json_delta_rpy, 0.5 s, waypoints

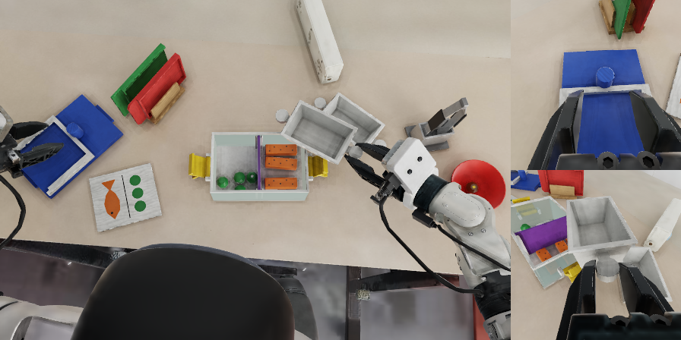R 306 -140 100, 50 76 -41, 86 -49 14, 20. L 272 345 53, 64 -50 -59, -61 -79 0, 41. Camera 76 -27 682, 30 5 -95, 17 -99 0

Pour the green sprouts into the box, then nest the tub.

{"right": {"position": {"x": 4.1, "y": -18.8, "z": 2.0}, "rotation": {"roll": 4.4, "pitch": 3.9, "yaw": -6.3}, "grip": 0.00}, "left": {"position": {"x": 0.1, "y": 0.3, "z": 0.2}, "rotation": {"roll": 0.0, "pitch": 0.0, "yaw": 0.1}, "grip": 0.52}}
